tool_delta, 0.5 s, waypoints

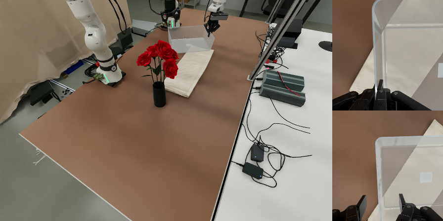R 27 468 1126, 6 100 1, 99 -6 11, 60. L 340 562 1162, -8 100 -2, -99 -9 -12, 3. Camera 779, -2 81 58, 100 2 0

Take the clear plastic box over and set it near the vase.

R499503499499501498501 L499493494501498500497
